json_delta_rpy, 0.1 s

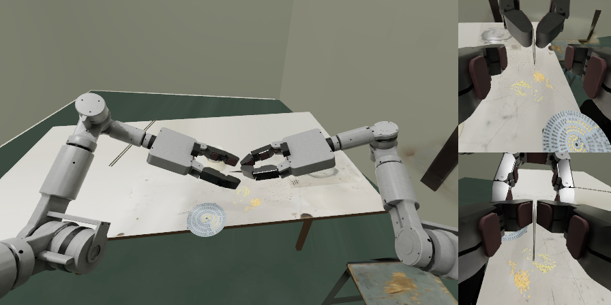R 611 -38 156, 2 94 -35, 100 -2 0, 13. L 609 -16 144, -1 -91 -42, -100 1 0, 102. Base. Camera 59 2 660, 79 0 -62, 0 -100 -1

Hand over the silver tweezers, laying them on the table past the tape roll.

{"left": {"position": {"x": 0.3, "y": -0.1, "z": 0.8}}, "base": {"forward": 0.0, "left": 0.0, "turn_left": -0.1}}
